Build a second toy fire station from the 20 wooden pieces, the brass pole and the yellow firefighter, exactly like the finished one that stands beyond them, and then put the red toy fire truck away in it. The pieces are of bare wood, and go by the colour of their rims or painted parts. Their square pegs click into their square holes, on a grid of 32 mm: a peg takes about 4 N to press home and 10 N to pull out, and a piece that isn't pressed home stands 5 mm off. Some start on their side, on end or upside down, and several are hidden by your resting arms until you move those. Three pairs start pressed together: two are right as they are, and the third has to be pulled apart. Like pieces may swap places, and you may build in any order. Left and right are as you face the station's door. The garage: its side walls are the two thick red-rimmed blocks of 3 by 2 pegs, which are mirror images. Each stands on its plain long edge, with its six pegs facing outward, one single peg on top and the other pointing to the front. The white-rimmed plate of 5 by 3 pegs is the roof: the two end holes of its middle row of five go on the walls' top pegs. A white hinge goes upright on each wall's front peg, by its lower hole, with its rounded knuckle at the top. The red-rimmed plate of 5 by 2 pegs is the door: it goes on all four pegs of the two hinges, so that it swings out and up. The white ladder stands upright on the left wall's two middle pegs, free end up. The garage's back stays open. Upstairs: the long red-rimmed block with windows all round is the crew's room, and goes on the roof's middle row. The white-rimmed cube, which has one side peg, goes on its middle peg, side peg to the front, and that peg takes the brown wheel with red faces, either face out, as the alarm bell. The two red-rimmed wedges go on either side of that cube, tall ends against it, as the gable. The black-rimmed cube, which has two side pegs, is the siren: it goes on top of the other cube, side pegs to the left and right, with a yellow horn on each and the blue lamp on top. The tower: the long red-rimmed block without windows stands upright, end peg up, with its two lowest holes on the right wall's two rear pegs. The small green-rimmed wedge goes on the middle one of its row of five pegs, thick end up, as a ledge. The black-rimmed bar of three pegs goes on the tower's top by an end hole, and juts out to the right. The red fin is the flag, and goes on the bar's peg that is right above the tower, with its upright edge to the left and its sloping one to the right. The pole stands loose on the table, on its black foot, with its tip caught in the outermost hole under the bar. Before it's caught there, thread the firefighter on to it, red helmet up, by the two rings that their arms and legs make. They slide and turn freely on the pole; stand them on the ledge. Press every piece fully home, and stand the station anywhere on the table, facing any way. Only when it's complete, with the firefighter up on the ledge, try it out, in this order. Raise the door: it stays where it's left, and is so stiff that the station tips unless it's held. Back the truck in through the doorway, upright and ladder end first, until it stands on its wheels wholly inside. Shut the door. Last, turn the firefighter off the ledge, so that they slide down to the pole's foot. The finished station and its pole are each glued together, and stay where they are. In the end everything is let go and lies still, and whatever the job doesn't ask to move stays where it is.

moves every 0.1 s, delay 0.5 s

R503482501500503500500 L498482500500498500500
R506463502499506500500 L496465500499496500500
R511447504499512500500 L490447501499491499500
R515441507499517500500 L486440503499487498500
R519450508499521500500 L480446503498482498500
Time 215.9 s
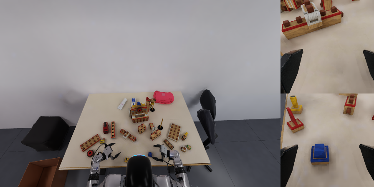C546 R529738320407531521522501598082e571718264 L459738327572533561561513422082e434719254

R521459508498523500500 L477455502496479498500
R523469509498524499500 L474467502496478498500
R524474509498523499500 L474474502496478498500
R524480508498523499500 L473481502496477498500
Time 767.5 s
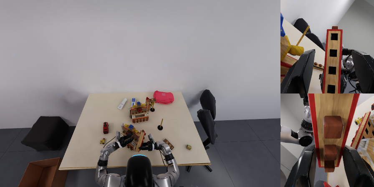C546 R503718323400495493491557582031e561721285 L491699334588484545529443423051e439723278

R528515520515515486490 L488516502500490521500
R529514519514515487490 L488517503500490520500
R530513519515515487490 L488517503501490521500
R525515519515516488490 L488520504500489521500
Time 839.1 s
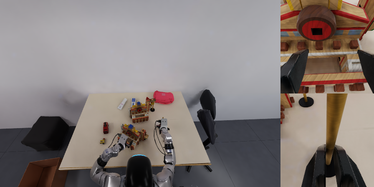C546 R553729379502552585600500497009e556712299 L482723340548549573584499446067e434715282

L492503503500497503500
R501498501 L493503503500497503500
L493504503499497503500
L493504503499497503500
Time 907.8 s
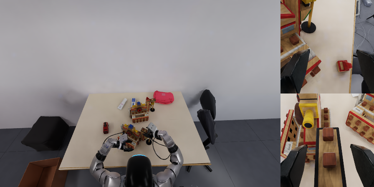C546 R512709349424550542550502587057e565702298 L490718324588547509525471408063e433710287

R512488493
R514486490
R517485488
R518483487
R516474480
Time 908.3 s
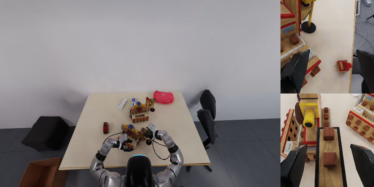C546 R513708349424550542550502587057e566702298 L490718324588547509525471408064e433710287

R513464473
R506461465501492501500
R500462460501487500500
R491485465501482499500
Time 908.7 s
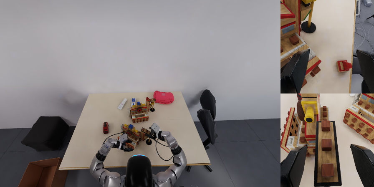C546 R519705346425550543550501587057e570699295 L490718324588547509525471408064e433710287

R484506472501480498500e506496489
R481523477501478498500e504506490
R481528478502477498500
R487519486502484499500
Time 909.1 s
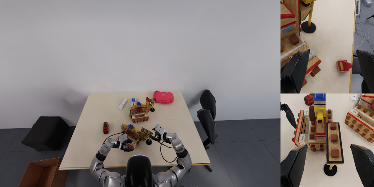C546 R523694337423549540546501589057e574694291 L490718324588547509525471408064e433710287

R489519487503485499500
R489524483502484499500
R491521485502486499500
R492520484502486499500
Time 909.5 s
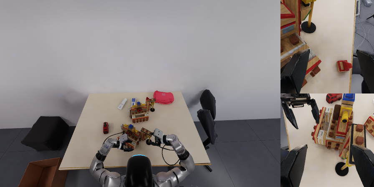C546 R519696328417551521525501597057e576692288 L490718324588547509525471408064e433710287

R492524481502483499500
R493522483501486499500
R494523483502486499500
R494528480501484499500
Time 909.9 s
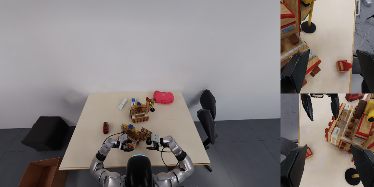C546 R515704323414551507508501600057e576697287 L490718324588547509525471408064e433710287

R495526482501485500500
R495528486502486500500
R494533487501486500500
R494536487501486500500
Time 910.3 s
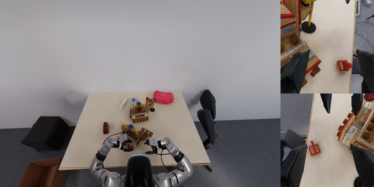C546 R512712316415551491490500599057e575701286 L490718324588547509525471408064e433710287

R495536491501489499500e494509502
R495531494501492499500e495505504
R495526497501493500500
R495521498500495500500
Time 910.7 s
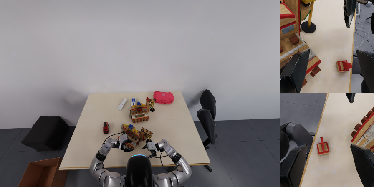C546 R510720311416551479475500597057e574705285 L490718324588547509525471408064e433710287

R497515498501496500500
R498512499501497500500
R498509499
R497509499e499498505
